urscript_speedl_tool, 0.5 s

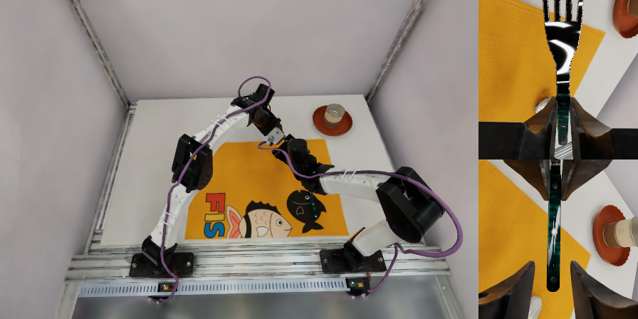R 180 780 563, -15 41 90, 67 -63 39, 37. L 139 780 638, 47 79 39, 69 -60 40, 12. Camera 916, -1 83 55, 100 1 0

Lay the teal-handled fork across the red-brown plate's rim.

speedl(in_tool([0.000, -0.001, 0.000, 0.00, 0.00, 0.00]), a=5) # right
rq_move(153) # right
speedl(in_tool([0.000, 0.000, 0.000, 0.00, 0.00, 0.00]), a=5) # left
rq_move(255) # left
